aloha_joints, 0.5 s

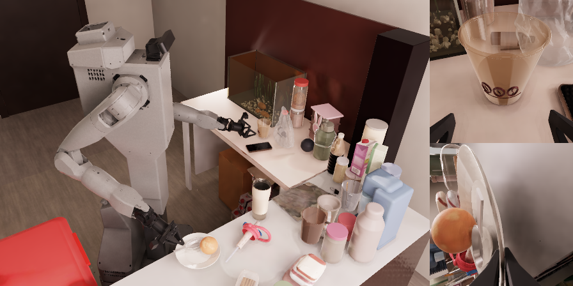R joints 49 1 -22 117 -108 1 -6, 257 -445 49, 83 -35 -44, -41 17 -90, 5. L joints -16 31 0 -92 40 6 -22, 538 503 54, 86 35 -37, 37 -93 0, 89. Camera 522 -1536 1341, -9 82 -56, 99 11 0
[-0.286, 0.549, 0.005, -1.613, 0.697, 0.104, -0.388, 0.99, 0.861, 0.012, -0.384, 2.035, -1.883, 0.017, -0.106, 0.06]

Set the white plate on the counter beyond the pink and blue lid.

[-0.267, 0.543, 0.010, -1.589, 0.690, 0.110, -0.375, 1.00, 0.834, -0.007, -0.404, 1.969, -1.895, 0.002, -0.082, 0.00]
